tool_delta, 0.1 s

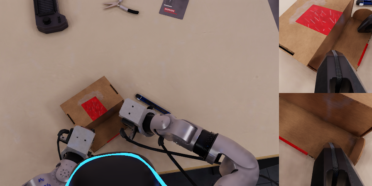R -43 803 264, -70 65 30, 38 -1 92, 0. L -127 765 220, 25 53 81, 92 13 -37, 0. Camera 815, 0 92 40, 100 0 0

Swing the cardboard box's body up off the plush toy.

R493497501502496502500 L504486509506502495500
